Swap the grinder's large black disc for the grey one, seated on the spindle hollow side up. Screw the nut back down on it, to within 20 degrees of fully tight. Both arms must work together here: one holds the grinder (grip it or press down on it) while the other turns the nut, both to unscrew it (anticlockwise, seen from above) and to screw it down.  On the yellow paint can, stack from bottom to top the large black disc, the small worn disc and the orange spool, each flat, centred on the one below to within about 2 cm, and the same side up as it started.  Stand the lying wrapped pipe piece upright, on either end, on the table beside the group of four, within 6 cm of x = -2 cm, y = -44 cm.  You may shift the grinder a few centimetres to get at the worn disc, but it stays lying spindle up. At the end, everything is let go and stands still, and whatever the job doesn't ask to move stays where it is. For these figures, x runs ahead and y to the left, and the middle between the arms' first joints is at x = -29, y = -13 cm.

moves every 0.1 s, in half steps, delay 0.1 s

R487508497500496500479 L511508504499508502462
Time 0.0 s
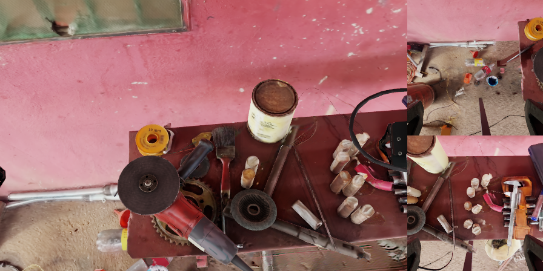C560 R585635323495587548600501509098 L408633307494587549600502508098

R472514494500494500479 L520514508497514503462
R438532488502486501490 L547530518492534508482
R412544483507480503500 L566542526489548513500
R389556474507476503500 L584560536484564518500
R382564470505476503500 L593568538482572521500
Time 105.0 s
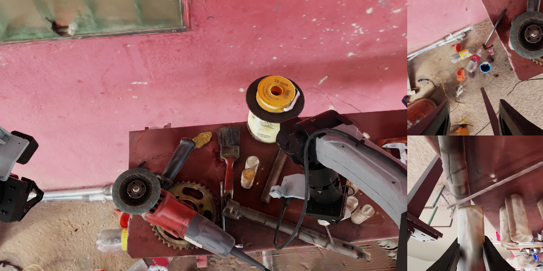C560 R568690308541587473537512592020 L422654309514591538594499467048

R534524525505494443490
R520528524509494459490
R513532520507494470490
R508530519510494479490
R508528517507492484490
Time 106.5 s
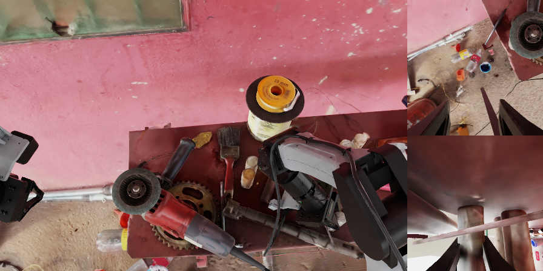C560 R573704309564571470540503591020 L422654309514591538594499467048

R506496509504492491490
R504498507502492491490
R503498505503494493490
hold
hold
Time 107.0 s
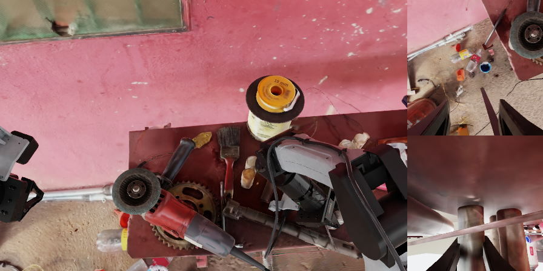C560 R574704310567569473537501593020 L422654309514591538594499467048

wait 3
R498502499
hold
R500504498
R500506498
R500506500
R498504500
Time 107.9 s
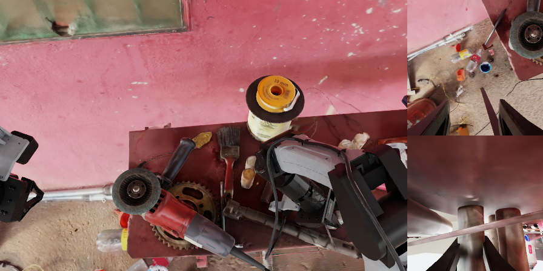C560 R574704310568568474536500593020 L422654309514591538594499467048

R498504500499502502519
R498504500499502502519
R498504500499502502513
hold
hold
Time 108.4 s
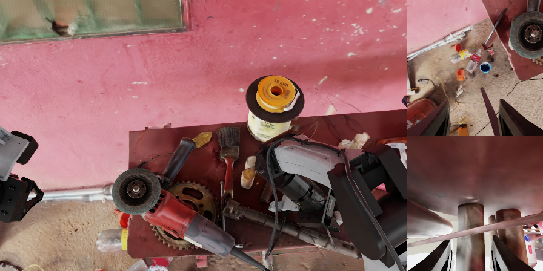C560 R574704310568568474536500593038 L422654309514591538594499467048

hold
R496496501
R495492503
R493480504
R489468507
R485450508503500505500
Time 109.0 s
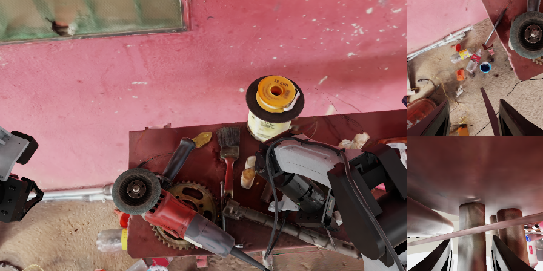C560 R574703310568568472537501593038 L422654309514591538594499467048

R482438510506500509500
R476420514513502520500
R473406516521504530500
R472400519529510545500
R473400516533518554500
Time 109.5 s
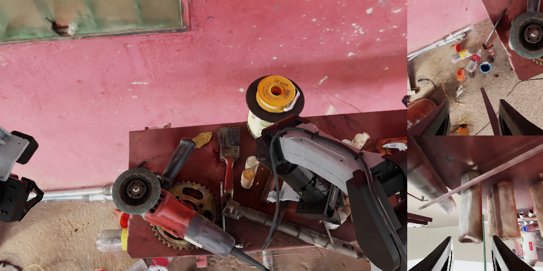C560 R570692312562574474538500592038 L422654309514591538594499467048

R476404514536526566500
R476406512537530571500
R472412513538530573500
R468418514539528571500
R469436509530520559540
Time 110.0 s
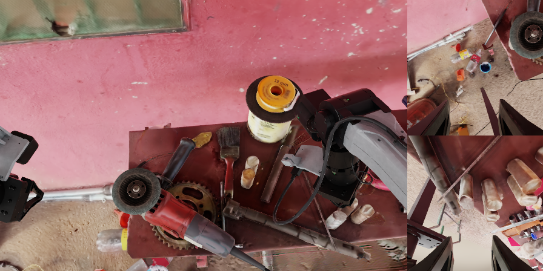C560 R568675315524596488556496583038 L422654309514591538594499467048

R473448506523514544540
R478466503513506530538
R484474504510502518521
R491476504509500512510
R493476506510500508500
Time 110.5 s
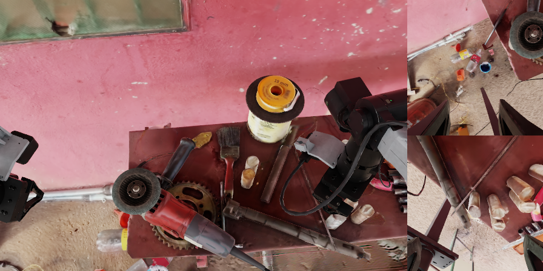C560 R565670315504600495563502578098 L422654309514591538594499467048

R495476505510500508500
R497476505510500508500
R497478505510500506500
R499486504507500503500
R499496502
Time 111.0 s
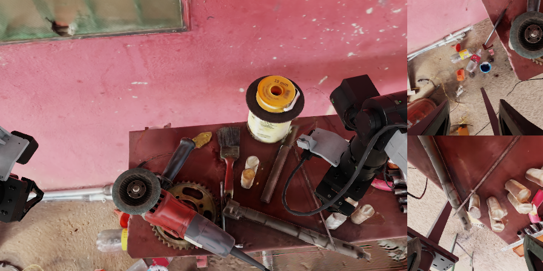C560 R564668316500600499563501578098 L422654309514591538594499467048

hold
hold
hold
hold
hold
